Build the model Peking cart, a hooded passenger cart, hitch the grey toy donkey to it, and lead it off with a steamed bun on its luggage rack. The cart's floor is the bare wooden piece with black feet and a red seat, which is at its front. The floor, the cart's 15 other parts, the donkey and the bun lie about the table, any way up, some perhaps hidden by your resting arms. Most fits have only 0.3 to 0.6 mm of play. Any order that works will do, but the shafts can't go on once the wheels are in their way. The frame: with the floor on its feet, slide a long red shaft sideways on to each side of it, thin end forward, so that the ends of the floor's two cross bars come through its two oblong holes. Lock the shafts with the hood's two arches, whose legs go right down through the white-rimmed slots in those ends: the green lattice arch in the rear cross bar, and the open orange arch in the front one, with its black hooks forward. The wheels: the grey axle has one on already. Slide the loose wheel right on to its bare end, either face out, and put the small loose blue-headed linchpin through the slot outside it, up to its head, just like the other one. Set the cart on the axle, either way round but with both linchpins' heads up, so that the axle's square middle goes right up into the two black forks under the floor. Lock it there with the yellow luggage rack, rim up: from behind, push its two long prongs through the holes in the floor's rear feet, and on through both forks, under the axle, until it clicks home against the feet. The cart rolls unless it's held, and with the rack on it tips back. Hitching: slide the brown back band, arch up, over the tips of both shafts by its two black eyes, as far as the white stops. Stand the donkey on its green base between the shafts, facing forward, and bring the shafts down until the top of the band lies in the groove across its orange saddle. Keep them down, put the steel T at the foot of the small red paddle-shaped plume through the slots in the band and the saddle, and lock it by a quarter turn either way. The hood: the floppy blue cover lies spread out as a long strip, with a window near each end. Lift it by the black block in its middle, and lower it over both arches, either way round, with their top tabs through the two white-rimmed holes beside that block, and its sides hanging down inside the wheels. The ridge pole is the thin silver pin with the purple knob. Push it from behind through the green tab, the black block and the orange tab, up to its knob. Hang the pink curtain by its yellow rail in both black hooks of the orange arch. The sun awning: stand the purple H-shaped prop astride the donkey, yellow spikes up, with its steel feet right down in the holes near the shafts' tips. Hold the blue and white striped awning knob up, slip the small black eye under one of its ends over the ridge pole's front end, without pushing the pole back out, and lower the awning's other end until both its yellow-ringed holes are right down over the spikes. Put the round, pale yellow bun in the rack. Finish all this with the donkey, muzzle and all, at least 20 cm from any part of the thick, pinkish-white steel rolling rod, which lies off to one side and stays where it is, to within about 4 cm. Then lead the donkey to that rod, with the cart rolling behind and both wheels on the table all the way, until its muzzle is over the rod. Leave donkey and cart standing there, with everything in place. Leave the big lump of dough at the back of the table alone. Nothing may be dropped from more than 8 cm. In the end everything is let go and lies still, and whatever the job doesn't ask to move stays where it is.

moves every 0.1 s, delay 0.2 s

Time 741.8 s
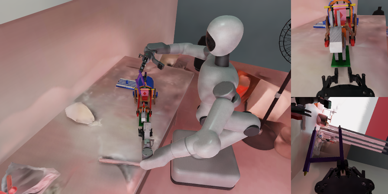C541 R498665507479508402535407485010e586668600 L505735449496524597600503503024e571676380

R511494474510490513491
R511496475511490512491e483483490
R510497476511490513491e483478491
R508500478512490513491 Le498494499
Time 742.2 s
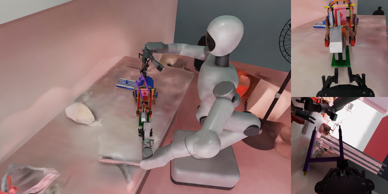C541 R503664496491520402553418478010e579665595 L505735449496524597600503503024e571675380

R508501479512490512491 Le498494499
R508501481512491512491
R507501482512491512491e489470491
R507503483512491512491e490465490
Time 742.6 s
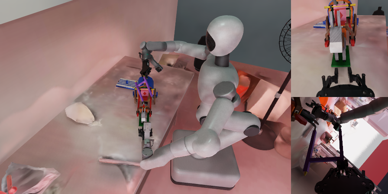C541 R506666488499537407570434473010e572657591 L505735449496524597600503503024e570674380

R504505485514491513491
R504507485514491512491
R503507484513492511491
R502508486513492511491e492468483
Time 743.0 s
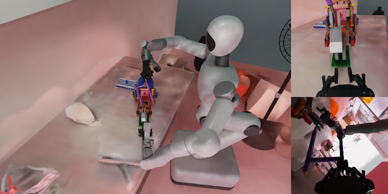C541 R508668482503554416583452472010e568646586 L505735449496524597600503503024e570674380

R501508486514492512491e494465481
R498509489515492512491
R499509487514492511491
R500513485514492511491
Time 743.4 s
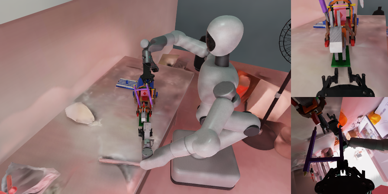C541 R509672476502570429592471475010e565636578 L505735449496524597600503503024e570674380

R502517483515491510491e495474472
R506523482514490508491e495476469
R507524485513490507491
R506519489509493505491 Le498495500
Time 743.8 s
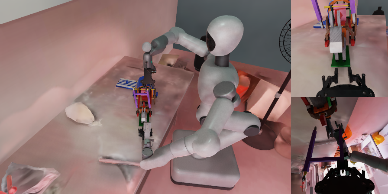C541 R510680470500583444598489483010e562628568 L505735449496524597600503503024e570674380

R506515494508494504491 Le498494500
R506515499508494504491
R507514500507494503491
R505512500506495503491
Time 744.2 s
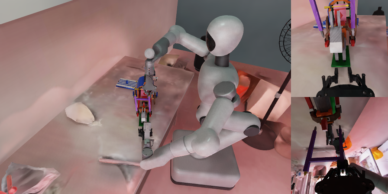C541 R512687467499590456600496491010e561624561 L505735449496524597600503503024e569673381

R504509500504497502491e502491492
R503505502e503492498
R500503507
R500502507
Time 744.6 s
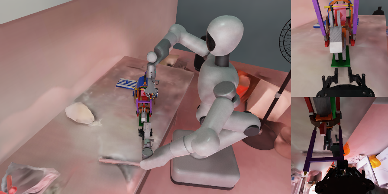C541 R514691468499592461600499496010e561622559 L505735449496524597600503503024e569673381

R500502507
R499502506
R499502505
R500502503
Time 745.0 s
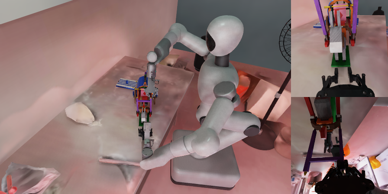C541 R514691470499592461600499496010e562621560 L505735449496524597600503503024e569673381

hold
hold
hold
R500502500
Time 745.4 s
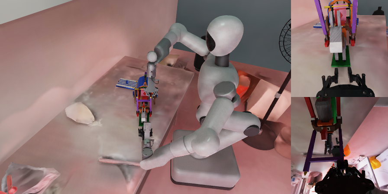C541 R514692471499592461600499496010e562621561 L505735449496524597600503503024e569673381

R500503500
R500503500
R500504500
R500503500
hold
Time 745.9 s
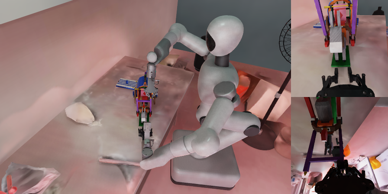C541 R514693471499592461600499496010e562622561 L505735449496524597600503503024e569673381

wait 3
R499500500
R499501500
R500502500
R500503499
R500504499
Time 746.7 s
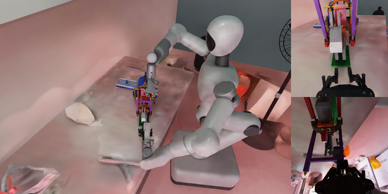C541 R514694471499592461600500496010e562622561 L505735449496524597600503503024e569673381

R501503500
R501503500
R501503504498500500491e502499507
R501503507495500500491e504503517
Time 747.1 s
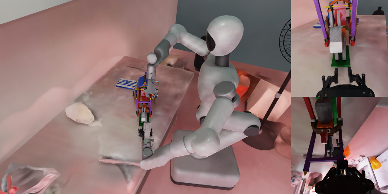C541 R514695471499592461600500496010e562623562 L505735449496524597600503503024e569673381

R500503509495500500491
R500503506495500500491
R501502504496500500491
R501502504496500500491
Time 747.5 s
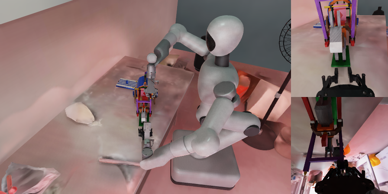C541 R514696474498589455600500496010e563624567 L505735449496524597600503503024e569673381

R501503503
R501505502
R501505501
R500505501499500500491
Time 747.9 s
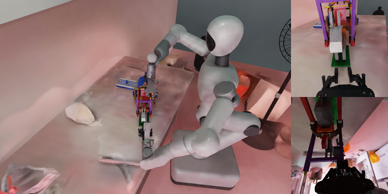C541 R514697475498588452600500496010e563626570 L505735449496524597600503503024e569673381

R500506501
R501505501
R501503501
hold
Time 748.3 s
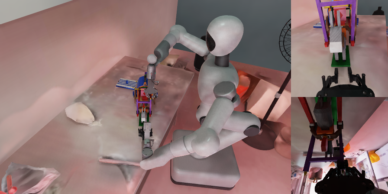C541 R514699475498587451600500496010e563628571 L505735449496524597600503503024e569673381

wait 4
R500501501500500500514
R500501501500500500509
R500501500500500500507
hold
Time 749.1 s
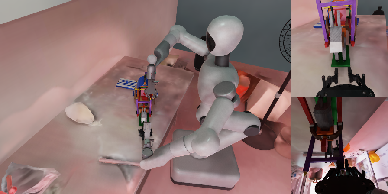C541 R514700476498587451600500496018e563628571 L505735449496524597600503503024e569673381

R500498499
R500498499
R499496500
R499494501
R499491503
R499489504
R499486505
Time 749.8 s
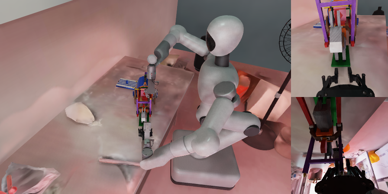C541 R514699476498587451600500496018e564627572 L505735449496524597600503503024e569673381

R499484506
R499481507
R499480508
R498486505
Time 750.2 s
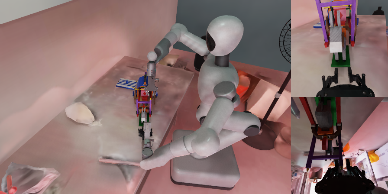C541 R515694479499587451600499496018e565625573 L505735449496524597600503503024e569673381

R498493501
R499496498
R499496498
R499496499
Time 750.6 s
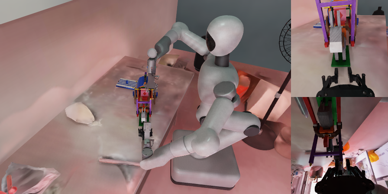C541 R514692481498587451600500496018e566624575 L505735449496524597600503503024e569673381

R499496499
R499496498
R499496498
R499496499
R499496499
R499496498
R499496498
R499496499
R487496507499503501517
R474496515499507501517
R467497520499508501512
R480498512500505501500
R480500513500505501500
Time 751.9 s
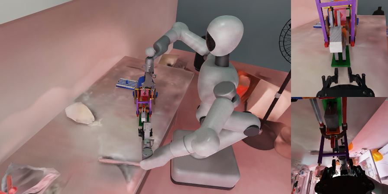C541 R507691486494587451599500489034e566624575 L505735449496524597600503503024e569673381

R475500519499507501500
R470501524499509501500
R482500515499506501500
R484502515499505501500
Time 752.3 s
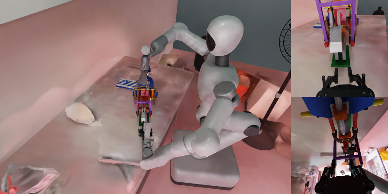C541 R498692493489587452598501480035e566626576 L505735449496524597600503503024e569673381

R479503521499507501500
R474505528499509502500
R484502517500506502500
R486503518499506501500
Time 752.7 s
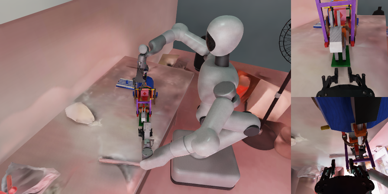C541 R490694501483586452596503471035e567627578 L505735449496524597600503503024e569673381

R482504523499507501500
R477507530499509501500
R486504518499506501500
R487505519498506502500
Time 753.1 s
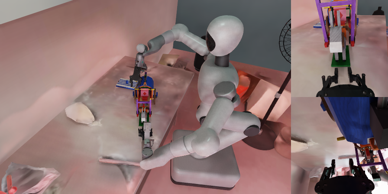C541 R484696510478586454592504462035e568630581 L505735449496524597600503503024e569673381

R485506524498508502500
R482509530498509501500
R489504518499505501500
R490506519499506501500
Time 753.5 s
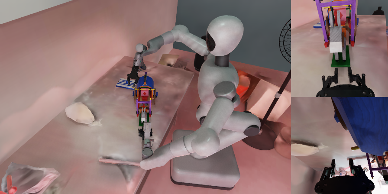C541 R478700520471585455588505453035e569633584 L505735449496524597600503503024e569673381

R487508525498507502500
R485511532497509502500
R490506520498506501500
R492506519498505501500
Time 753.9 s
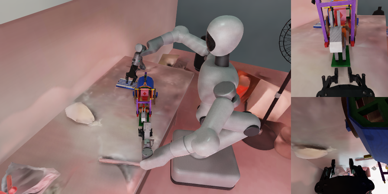C541 R473704530466583456583505445035e570636587 L505735449496524597600503503024e569673381

R490508525498507502500
R489513534497509502500
R493507519498505501500
R494507520498505501500
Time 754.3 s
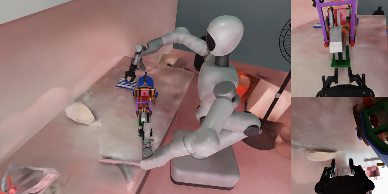C541 R470708540460582458578505437035e572639590 L505735449496524597600503503024e569673381

R492509525497507502500
R492514534497509502500
R495508520498505502500
R496508520498505502500
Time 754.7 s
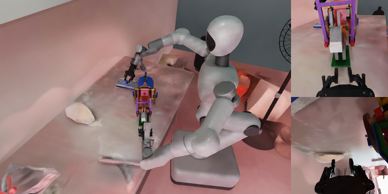C541 R468713550456580459572505430035e575642593 L505735449496524597600503503024e569673381

R495510525497507502500
R495515533497508502500
R496508520498505501500
R498508520498505501500
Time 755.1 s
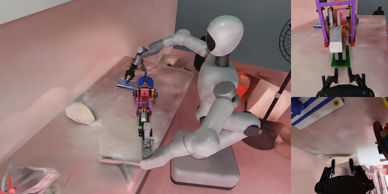C541 R467719560451578461566504425035e577646596 L505735449496524597600503503024e569673381

R497511525497506502500e508514508
R498516534497508502500e510517509
R499509520497505502500
R500509520497504502500
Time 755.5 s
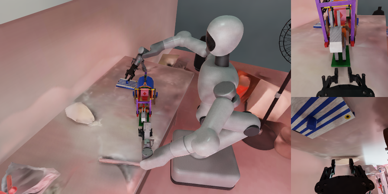C541 R467724570446576463559503420035e580650598 L505735449496524597600503503024e569673381

R501512525497505502500
R503516531497507502500
R501510520498505502500
R502507516498503501500
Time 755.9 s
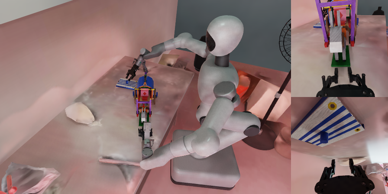C541 R468730579442573464554501416035e582654600 L505735449496524597600503503024e569673381

R501506514498503501500
R501507516499504501500
R501504512499503502500
R500502510
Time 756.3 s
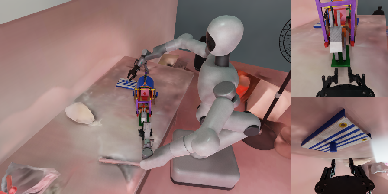C541 R469734585441573466550500413035e584656602 L505735449496524597600503503024e569673381

R500502508499502501500
R499501506
R499500506
R499500506499501501500
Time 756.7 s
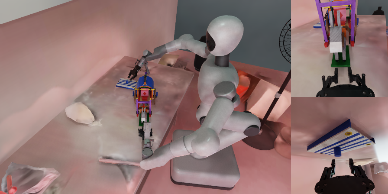C541 R470736588439572466548500412035e585657602 L505735449496524597600503503024e569673381

R499500506
R499500505499502501500
R498498503
R498497500
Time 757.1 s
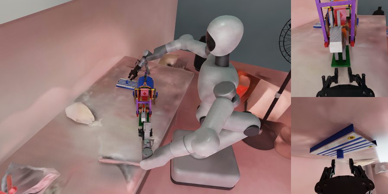C541 R471737590439572467547499412035e586658602 L505735449496524597600503503024e569673381

R497496499
R497496499
R497496500
R497496500
R497496500
R497496499
R498496499
R498497499
R498497500
R498497500
R498497500
R498497500
R498497500
R498497500
R498497500
R499498500
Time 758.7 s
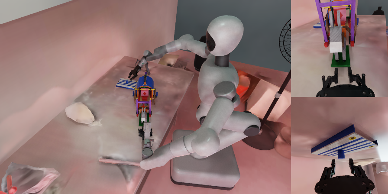C541 R470737590438571467546499411035e586658603 L505735449496524597600503503024e569673381

hold
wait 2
R493505496
R488511493
R491511493
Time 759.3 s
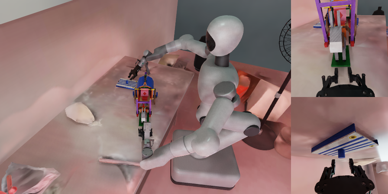C541 R469737590437571467546500411035e585659602 L505735449496524597600503503024e569673381

R493510496
R493509497
R494510495
R495509497
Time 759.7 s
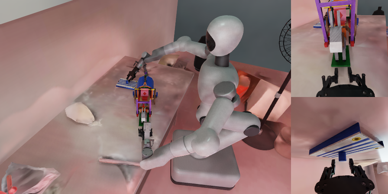C541 R465741588438571467546500411035e581661598 L505735449496524597600503503024e569673381

R497506498
R497505498
R497505498
R498505497
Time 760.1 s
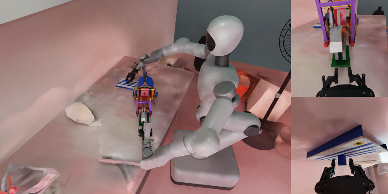C541 R464743587438571467546500411035e578663596 L505735449496524597600503503024e569673381

R498505498
R496505498
R497504498
R499503499
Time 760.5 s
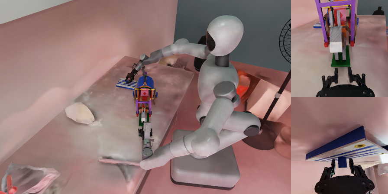C541 R462744586438571467546499411035e577664594 L505735449496524597600503503024e569673381

hold
R501501499500499500466
R501501499500499500466
R501502500500500500477
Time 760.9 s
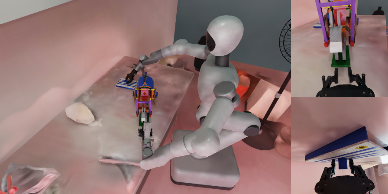C541 R462745586438571466547499412023e576664593 L505735449496524597600503503024e569673381

R500502501500500500481
R500502500500500500481
R501502500500500500481
R501502500
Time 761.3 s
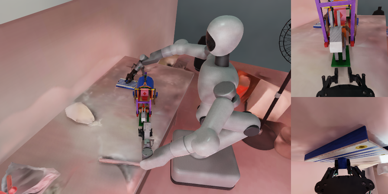C541 R462744586438570466547499412020e576665593 L505735449496524597600503503024e569673381

R501502500
R501502500
R501502500
R501502500
R501502500
R501502500
R501502500
R501502500
R501502500
R501502500
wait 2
R508491502501507498490
R515480505501513497490
R519481505500515498490
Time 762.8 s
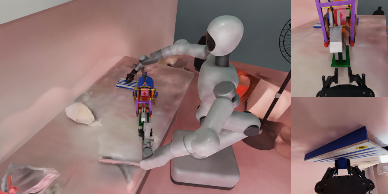C541 R463744586437571470543500410020e579663596 L505735449496524597600503503024e569673381

R516486503500516500490
R518493501500516500490
R518495502500516500490
R518496503500516500490
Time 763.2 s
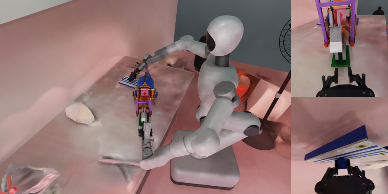C541 R471740590433573486520500402020e589660604 L505735449496524597600503503024e569673381

R518496503500516500490
R518496503499516501490
R517496503499516502490
R510496501500509502490
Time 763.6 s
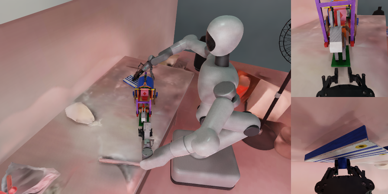C541 R479740592433574503495500400020e595660608 L505735449496524597600503503024e569673381

R508496500500507502490
R509496504500510502490
R510497503500510502490
R505496501500506502490
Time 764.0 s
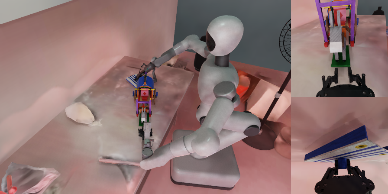C541 R484740593433573514480500402020e598660609 L505735449496524597600503503024e569673381

R504496500500504501490
R504496502500505501490
R504496501500506502490
R504496501500506502490
